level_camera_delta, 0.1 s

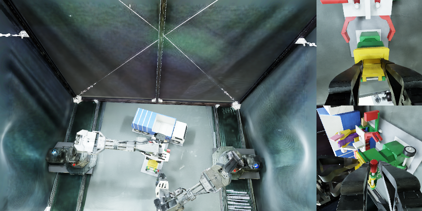R 48 1130 132, 1 47 88, -12 87 -47, 11. L 10 1115 202, -1 100 0, 96 1 -28, 30. Camera 1257, 3 90 44, 100 -3 0

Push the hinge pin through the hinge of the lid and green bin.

R497501501500499500493 L500500500500500500470
